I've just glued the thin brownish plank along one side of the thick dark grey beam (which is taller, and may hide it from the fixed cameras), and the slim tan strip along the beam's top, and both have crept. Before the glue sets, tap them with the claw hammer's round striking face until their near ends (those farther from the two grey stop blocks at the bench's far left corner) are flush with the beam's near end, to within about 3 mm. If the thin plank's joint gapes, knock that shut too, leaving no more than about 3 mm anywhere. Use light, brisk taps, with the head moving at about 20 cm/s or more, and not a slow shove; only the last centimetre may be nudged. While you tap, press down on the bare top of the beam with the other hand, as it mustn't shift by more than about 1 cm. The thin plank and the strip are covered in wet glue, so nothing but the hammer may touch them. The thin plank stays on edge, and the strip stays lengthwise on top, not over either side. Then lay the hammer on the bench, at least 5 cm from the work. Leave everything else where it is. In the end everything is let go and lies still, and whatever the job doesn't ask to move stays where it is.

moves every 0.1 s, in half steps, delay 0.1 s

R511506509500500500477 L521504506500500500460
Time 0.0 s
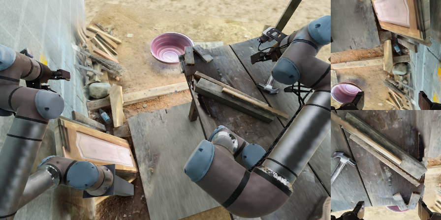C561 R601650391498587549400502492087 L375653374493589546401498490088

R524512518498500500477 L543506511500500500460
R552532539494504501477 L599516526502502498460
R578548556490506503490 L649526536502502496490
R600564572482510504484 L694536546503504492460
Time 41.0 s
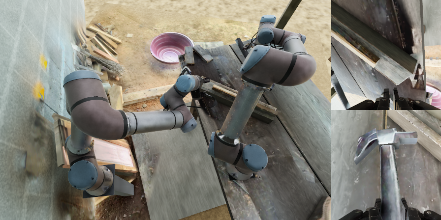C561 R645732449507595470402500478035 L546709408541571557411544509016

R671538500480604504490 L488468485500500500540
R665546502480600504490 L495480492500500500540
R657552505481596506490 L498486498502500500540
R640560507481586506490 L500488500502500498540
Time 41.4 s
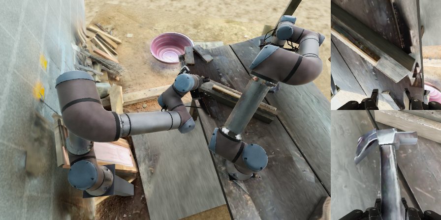C561 R665736449491593464402499521035 L544705406541572557410544509050

R623566507483576506490 L500490500502500498531
R597570506485560506490 L500490500500500498517
R575574506486546503490 L500492500500500498508
R549564503490530503490 L500496500500500500505
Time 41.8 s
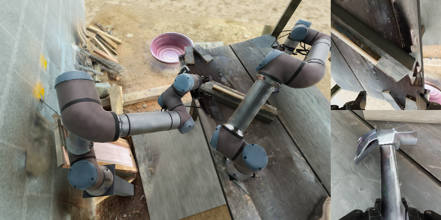C561 R681743450477590462414499551035 L544704406541571557411544509084

R530554503494518503490
R516538500496510502490
R510524499498506500490
R506516497
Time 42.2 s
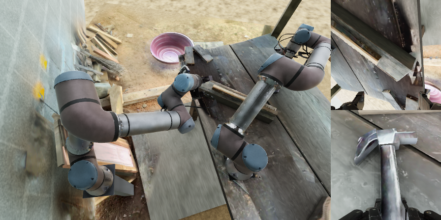C561 R685749451472588462419500559035 L544704406541571557411544509087

R504510498
R502508498
R500508498
R500506498
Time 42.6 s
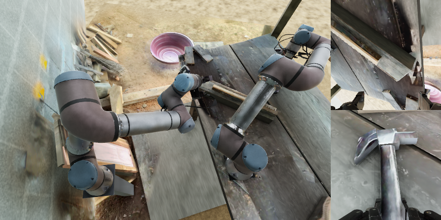C561 R686750451472588462420501560035 L544704406541571557411544509087

R500504498
hold
hold
hold
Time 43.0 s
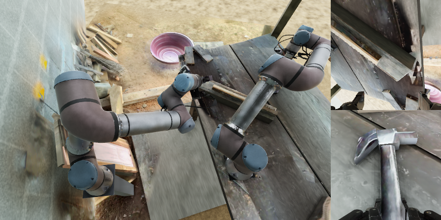C561 R686751451472588462420501560035 L544704406541571557411544509087

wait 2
R500498500500500500520
R500498500500500500520
R500500500500500500520
R500500500500500500520
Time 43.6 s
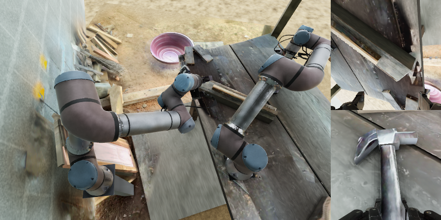C561 R685751450472588462420501560035 L544704406541571557411544509087

R500500502500500500520
R500500502500500500507
hold
hold
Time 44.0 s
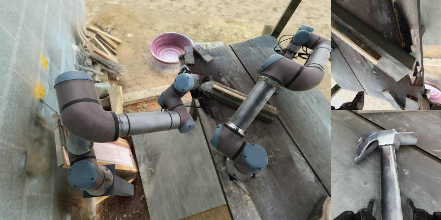C561 R686751450472588462420501560055 L544704406541571557411544509087

hold
hold
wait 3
R502478502500500500515
R505456506500500500515
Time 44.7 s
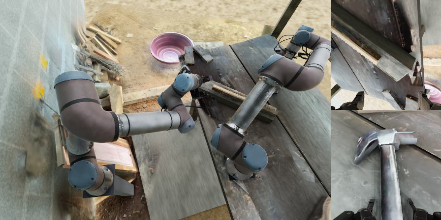C561 R686751451472588462420501560055 L544704406541571557411544509087

R512416517500500500533
R519384524500500500533
R524364532500500500527
R516358522502500500517
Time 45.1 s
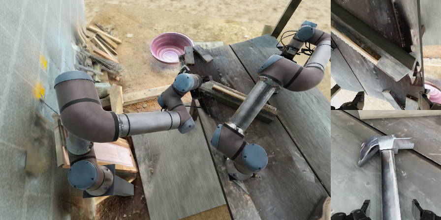C561 R687742452472588462420501560073 L544704406541571557411544509087

R507390513502500500512
R500426504
R498458500
R500480500
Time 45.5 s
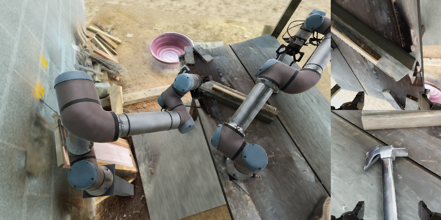C561 R689728455472588462420500560088 L544704406541571557411544509087

R500490500
R500496500
hold
hold
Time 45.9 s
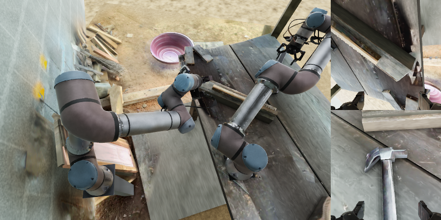C561 R689727455472588462420500560088 L544704406541571557411544509087

hold
hold
hold
hold
hold
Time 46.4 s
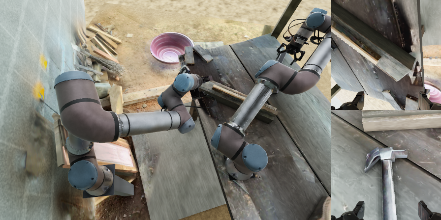C561 R689727455472588462420500560088 L544704406541571557411544509087

hold
hold
R500496500
hold
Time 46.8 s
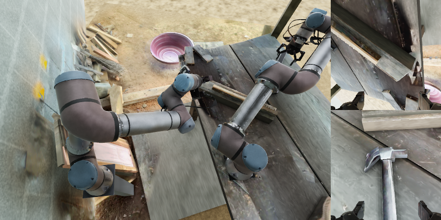C561 R688727455472588462420500560088 L544704406541571557411544509087

hold
hold
hold
hold
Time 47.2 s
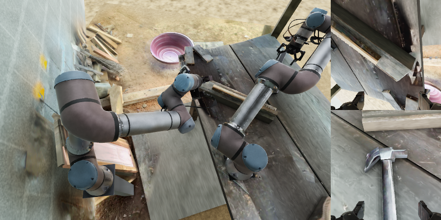C561 R688727455472588463420500560088 L544704406541571557411544509087

done
